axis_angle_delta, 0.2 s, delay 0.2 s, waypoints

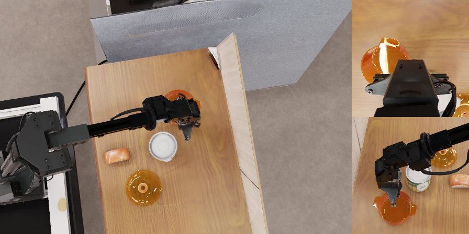R 396 86 34, 2 -1 -100, 11 -99 1, 5. Camera 364 -52 915, 2 17 -99, 99 -12 0

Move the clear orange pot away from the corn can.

position: 0.0 0.0 2.8; rotation: 0.30 0.86 0.41 0.7; gripper: 0.0
